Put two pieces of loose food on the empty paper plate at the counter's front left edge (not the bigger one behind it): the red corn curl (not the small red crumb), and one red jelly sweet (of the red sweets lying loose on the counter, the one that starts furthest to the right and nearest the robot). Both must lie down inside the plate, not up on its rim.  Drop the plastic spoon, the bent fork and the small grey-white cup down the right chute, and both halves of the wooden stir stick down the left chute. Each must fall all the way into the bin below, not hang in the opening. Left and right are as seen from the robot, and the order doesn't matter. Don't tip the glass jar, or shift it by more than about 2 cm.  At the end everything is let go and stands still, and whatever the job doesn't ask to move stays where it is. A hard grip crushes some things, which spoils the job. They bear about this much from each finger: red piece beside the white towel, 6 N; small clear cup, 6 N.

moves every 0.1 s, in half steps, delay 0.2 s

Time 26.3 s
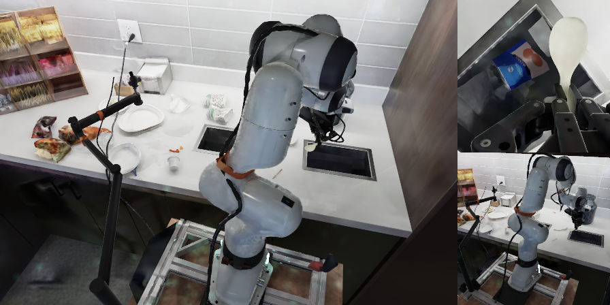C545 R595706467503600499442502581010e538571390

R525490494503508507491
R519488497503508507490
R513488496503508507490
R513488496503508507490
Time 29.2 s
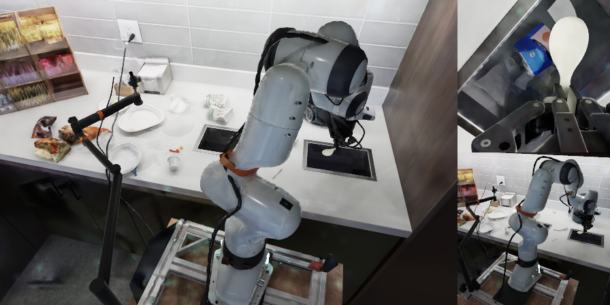C545 R611708462502600499450502586010e544575391

R492486497
R492490497
R492490497
R492492497
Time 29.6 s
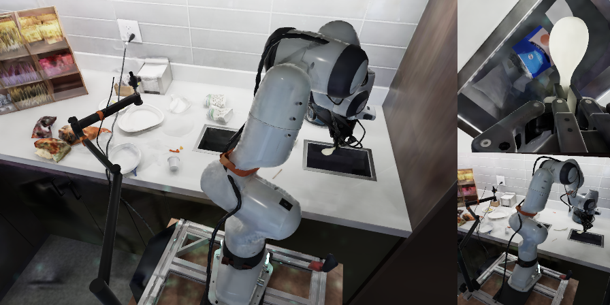C545 R611708462500600500450500586010e544575391

R492492497
R492492497
R492492497
R494492497
R494494497
R496498497
R497500495
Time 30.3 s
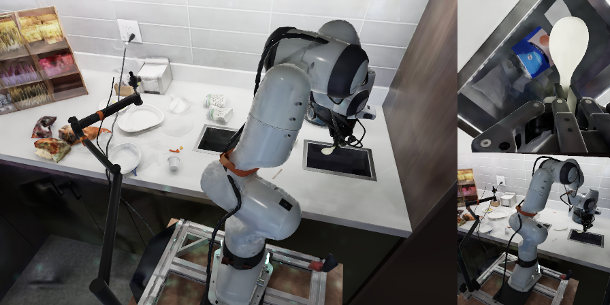C545 R610707462500600500449500586010e544574390

R497502495
R497502495
R497502495
R497502495
R496502497
R496502497
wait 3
R498498498500500500525
R500498498500500500524
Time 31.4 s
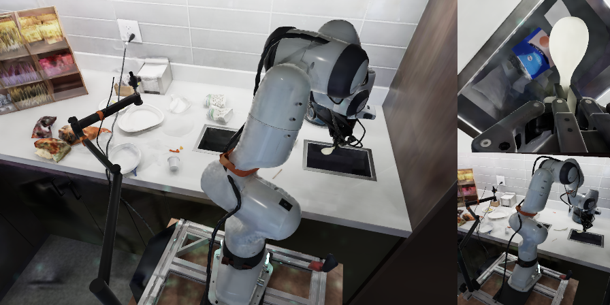C545 R610707462500600500449500586010e544574390

R500498500500500500524
R500500500500500500515
R472498510500500500507
R444494517
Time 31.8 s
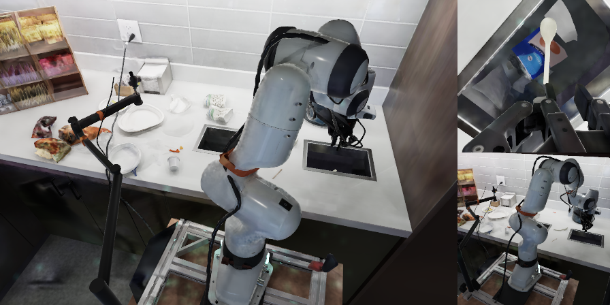C545 R610707462500600500449500586028e544574390

R421492525
R408488531500500498500
R405488533
R408490531
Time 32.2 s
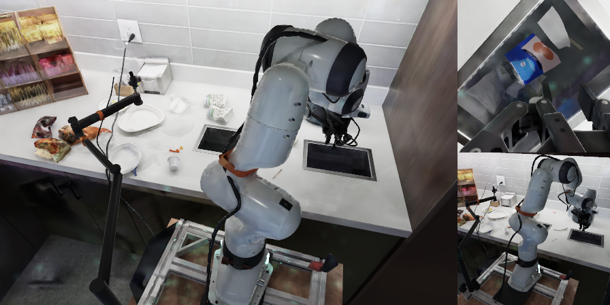C545 R603706464498600500448499585035e542573390

R412494530501502494500
R416498529501502494500
R418504531501502494500
R420508531501502492500
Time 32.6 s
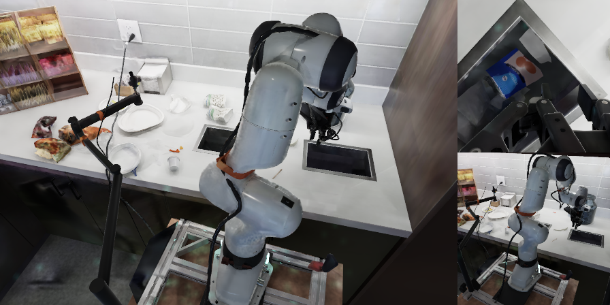C545 R588705469497600499446499584035e537571389

R447506524501502492500
R454508523501502492500
R460508520502502490500
R462508522502502490500
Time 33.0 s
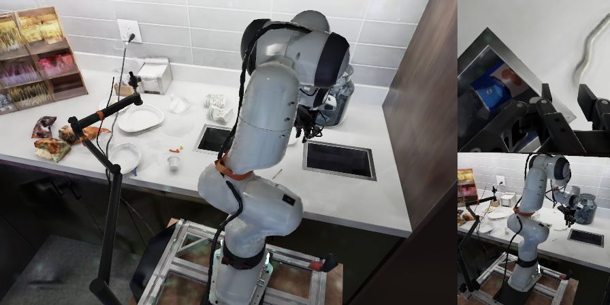C545 R575705473496600499445499584035e533569390

R473508518502502490500
R477506516503502492500
R483506515503504492500
R485506516503504492500
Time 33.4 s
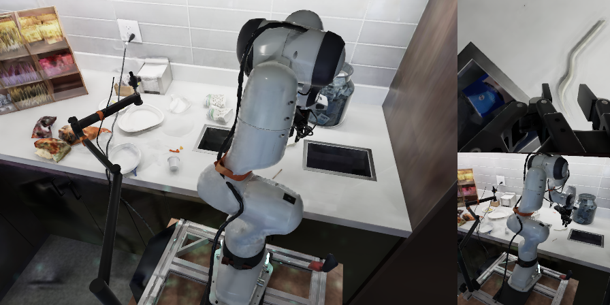C545 R568706475496600498445499583035e531569391

R485504516503504492500
R485504516503502492500
R485504516504502490500
R487504516502502490500
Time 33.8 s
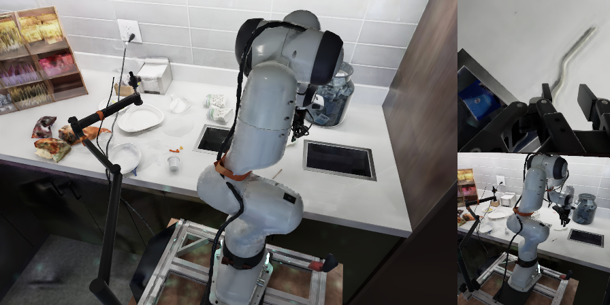C545 R566707476496600499445499583035e530569391

R488504514501504492500
R494504513501504492500
R500504510503504492500
R505504509503504492500
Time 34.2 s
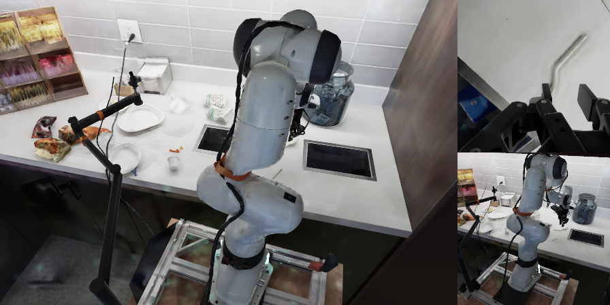C545 R562707477496600499444499583035e529569391

R507504507503502492500
R507504507501502492500
R507502509501502492500
R507502509501502492500
R507502509501502492500
R507502509501502492500
R507502509501502492500
R505502509503504492500
R505504507503502494500
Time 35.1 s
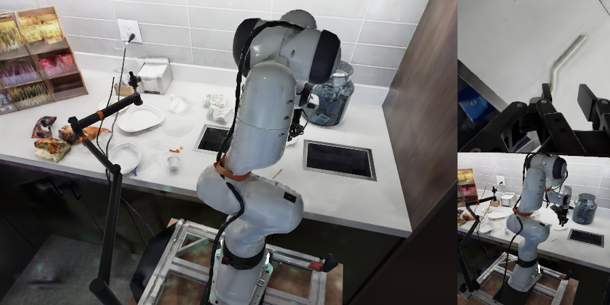C545 R562707477497600499444500583035e529569391

R506504501
R506504499
R507504497
R507504497
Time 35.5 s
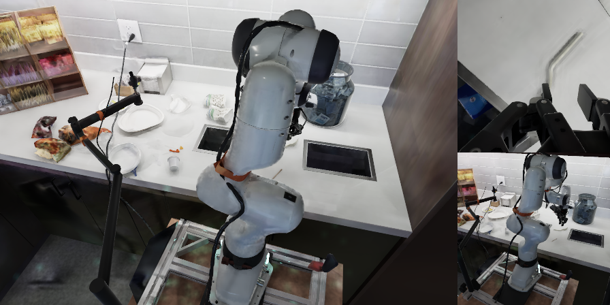C545 R562707479499600500445500583035e529569392

R508524491500506500500
R506538487500508500500
R507546485500510500500
R506550491500506500500
R507548497
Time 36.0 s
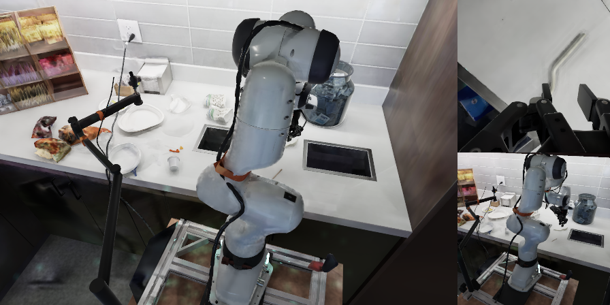C545 R562709477499600500446500584035e529570392

R506544501
R508534503
R507530505
R507528505
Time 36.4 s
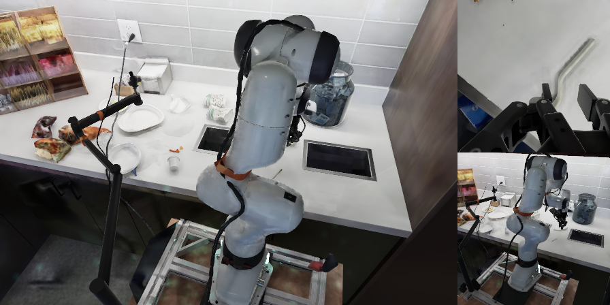C545 R562714476499600500448500585035e530571394

R507530505
R507532505
R507532505
R507526505
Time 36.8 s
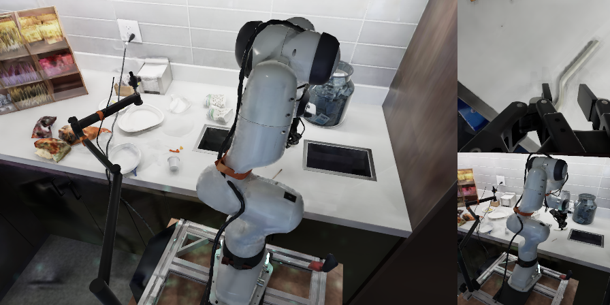C545 R561716476499600500448500585035e531572395

R509520506
R509516506
R509514508
R509512508
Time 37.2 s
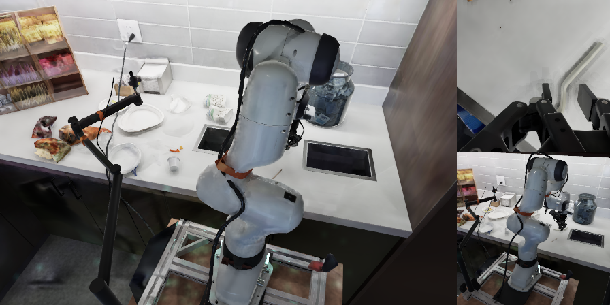C545 R561718476499600500448500585035e531573396

R509512508
R509512508
R509512508
R509514508
R507512507
R505510507
R503506507
R503504507
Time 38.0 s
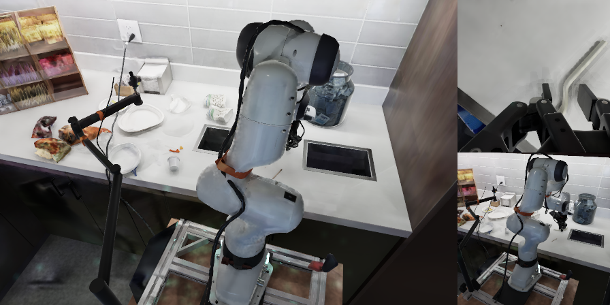C545 R562719476499600500448500585035e531574397

R503504507
R503504507
R503504507
R503504507
R503504505
hold
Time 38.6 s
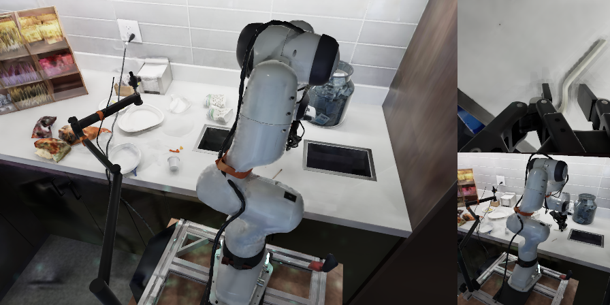C545 R562720476500600500448500585035e531574397

hold
hold
hold
hold
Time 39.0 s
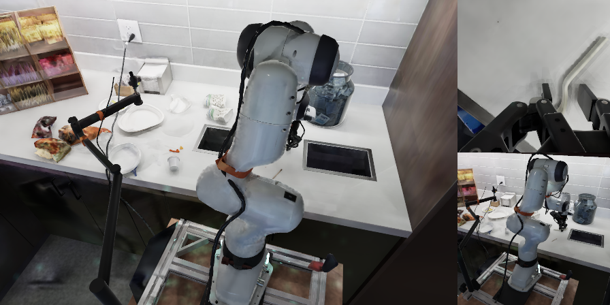C545 R563720477500600500448500586035e532574398

R498500500500502500466
R498500500500502500466
R498500500500500500469
R498500500500500500478
R498500500500500500487
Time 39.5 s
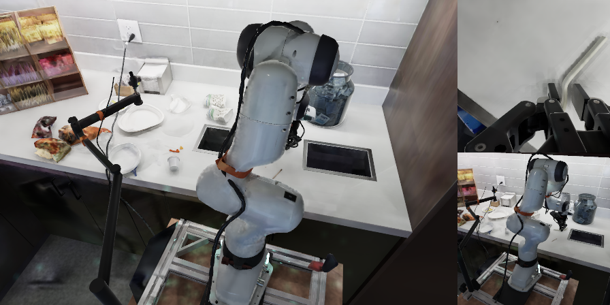C545 R563720477500600500449500586018e532574398

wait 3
R500476498
R500452498
R513430494
R523414484498496500497
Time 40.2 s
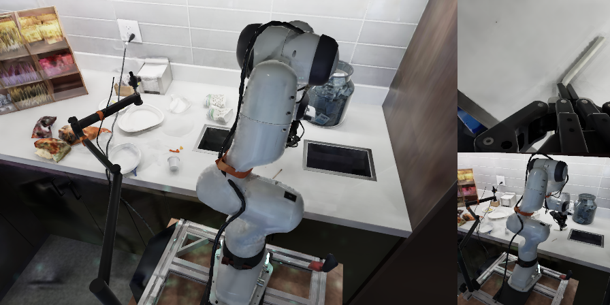C545 R562720477500600500448500586004e531574398

R543418471496492501497
R559430459496488501497
R573450453495484503497
R580464448495482503497
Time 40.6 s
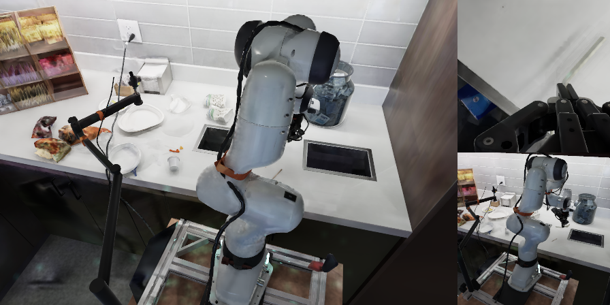C545 R566712478501600501449499586004e530571394

R581476451495482505497
R579480454497482506497
R578484456497480506497
R576488460497480506497
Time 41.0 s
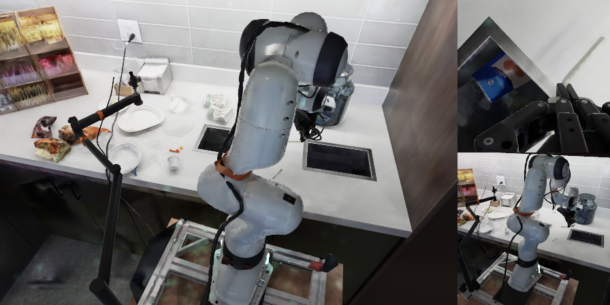C545 R580707472502600501443501582004e533570390

R575494462497480506497
R577500464497482506497
R572506467497482508497
R563508472497484508497
